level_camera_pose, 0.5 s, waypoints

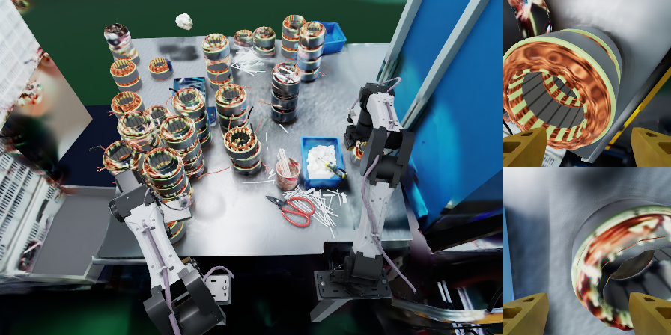R 371 817 653, 8 100 0, 99 -8 11, 53. L -282 756 332, -11 97 24, 38 26 -89, 58. Camera 898, -2 82 57, 100 3 0
R593704413508600500599492511053 L430689333489597524538526411058

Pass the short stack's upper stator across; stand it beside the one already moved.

R593704413508600500599492511054 L430702334491597521539522411058
